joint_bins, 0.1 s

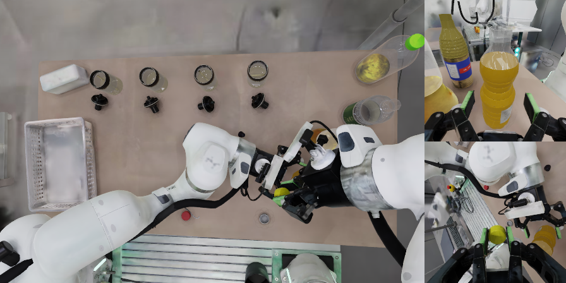R joints 74 -57 -55 -132 -5 97 -14, 348 -278 286, -26 57 -78, 68 -46 -57, 31. L joints -40 47 -18 -82 -87 129 130, 343 -355 90, -40 -89 -22, -91 41 0, 82. Camera 449 -206 852, 1 14 -99, 0 -99 -14

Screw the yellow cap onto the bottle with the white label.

125 127 133 127 121 123 121 0 127 129 128 130 128 129 127 254
